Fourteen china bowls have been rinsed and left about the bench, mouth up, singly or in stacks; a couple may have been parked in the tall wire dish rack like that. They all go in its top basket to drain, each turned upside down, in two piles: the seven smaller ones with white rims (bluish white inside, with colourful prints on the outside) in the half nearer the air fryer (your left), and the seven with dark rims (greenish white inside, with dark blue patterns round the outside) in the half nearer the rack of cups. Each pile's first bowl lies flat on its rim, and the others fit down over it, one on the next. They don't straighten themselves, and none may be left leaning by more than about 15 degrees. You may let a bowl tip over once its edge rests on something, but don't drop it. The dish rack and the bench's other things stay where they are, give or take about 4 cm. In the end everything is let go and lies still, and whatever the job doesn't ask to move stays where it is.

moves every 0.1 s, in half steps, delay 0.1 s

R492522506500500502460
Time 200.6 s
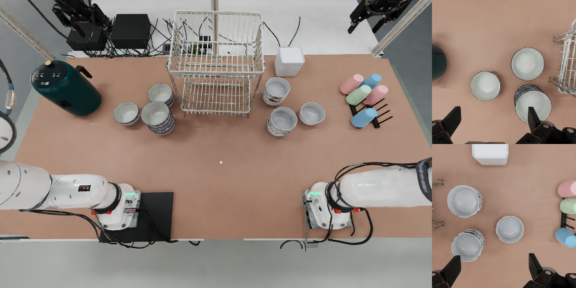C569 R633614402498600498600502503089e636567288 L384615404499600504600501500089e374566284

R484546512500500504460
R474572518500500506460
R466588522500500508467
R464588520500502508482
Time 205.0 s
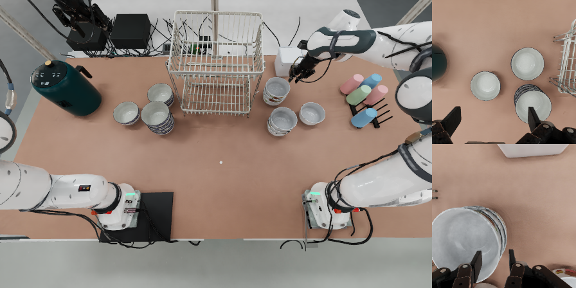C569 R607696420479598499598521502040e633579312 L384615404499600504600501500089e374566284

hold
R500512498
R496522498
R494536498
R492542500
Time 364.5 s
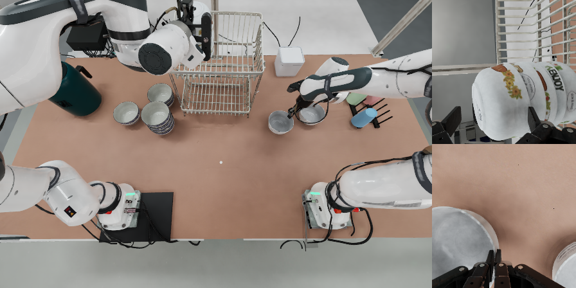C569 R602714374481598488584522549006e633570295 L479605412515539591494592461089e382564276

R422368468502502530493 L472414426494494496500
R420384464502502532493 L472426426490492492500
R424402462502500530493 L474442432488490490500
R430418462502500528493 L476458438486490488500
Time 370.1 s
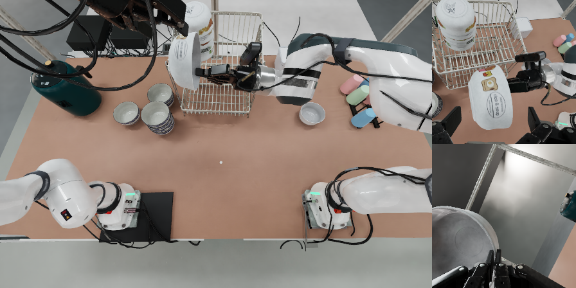C569 R482600349402480502483589542006e624565270 L476563337540583539590472467089e361565252

R474494520496502504493 L486514498496494492500
R478496518 L486518502496494490500
R478496518 L488516502498496490500
R480498516 L488510502498496492500
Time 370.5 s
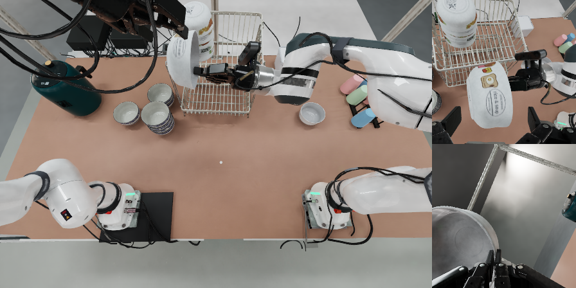C569 R482600350402479502482589542006e623565271 L476565337540583538590470469089e361565252

R480498516 L486504500500496492500
R482498516 L488500498500496492500
R486500514 L488498498500498492500
R492500510 L488498498500498492500
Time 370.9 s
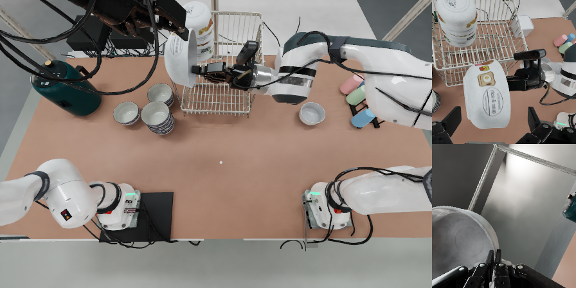C569 R480600351402478503481589541006e623565273 L476566337541583537590470469089e360565251

R498500506 L486500498500498494500
L488500498
R506496498 L494502500
R506496496
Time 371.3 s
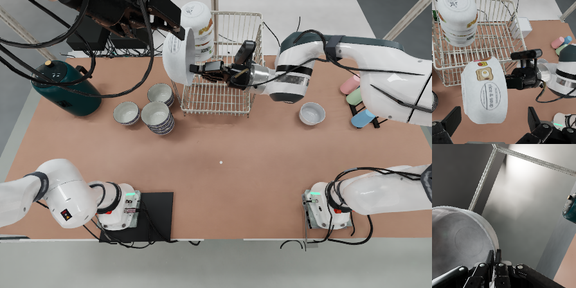C569 R478600352403478503481590540006e622566275 L474566336543582538589467470089e358566250

R504496494 L504500502
R504496494 L506500502
R504496494 L506498502
R506496496 L506498502
R506496496 L506498502
R506498496 L506498502
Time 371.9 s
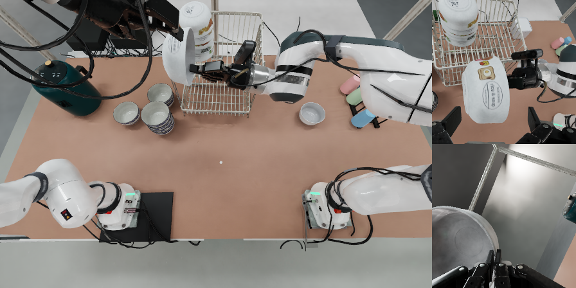C569 R478600352403478503481589540006e622566275 L474566336543582538589467470089e357566249

R506498496 L506498502
R504502496 L504498502
R504504498 L504498504
R504506498 L504498504
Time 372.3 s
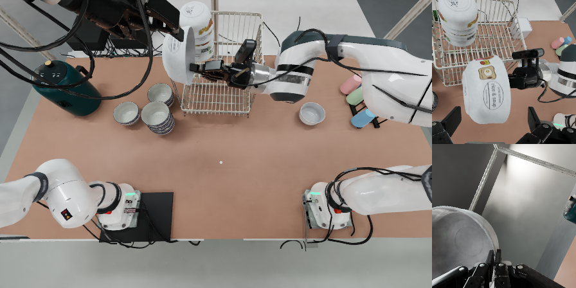C569 R479599352403478503481589541006e622566274 L474566336543582538590467470089e358566249

R504506498 L504498504
R504504498 L504496502
L502496502
L500496500
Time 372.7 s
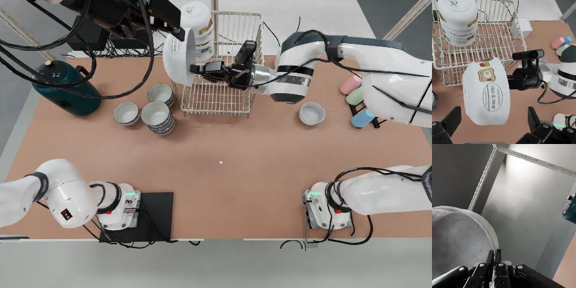C569 R479600352402478503481589541006e622566274 L474566337543582538590467470089e358566249

hold
hold
hold
hold
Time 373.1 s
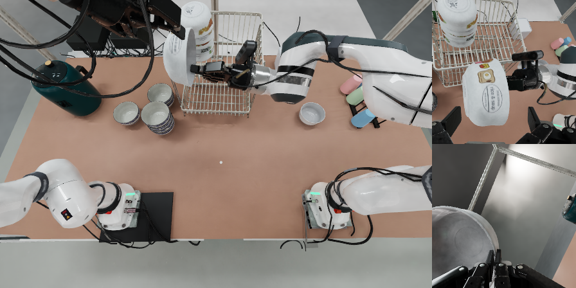C569 R479600352402478504481589541006e622565274 L475566337543582538589467470089e358566249

hold
L498508502
L498512506
L500522510
L500528516
L500534518
L502534518
L500528514
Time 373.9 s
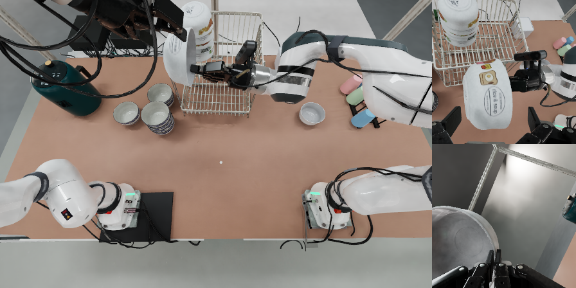C569 R479600352403478503481589541006e622565274 L475569339542583538590468471089e359565250

L500524512
L500522510
L498520508
L500522510
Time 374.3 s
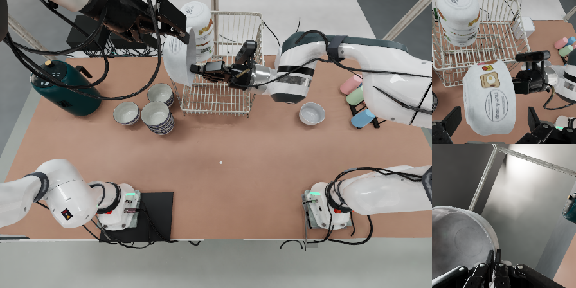C569 R479600352403478503481590540006e622565274 L475571340542583538590468471089e359565250

L500524510
L500522510
L498520508
L498514506
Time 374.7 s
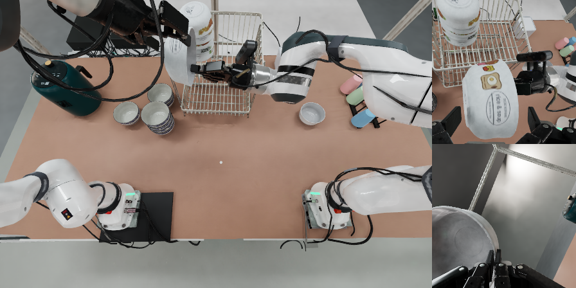C569 R479599352403478503481589540006e622565274 L476573341542583538590468472089e359565250

L498510504
L498508502
L498508502
L496508502
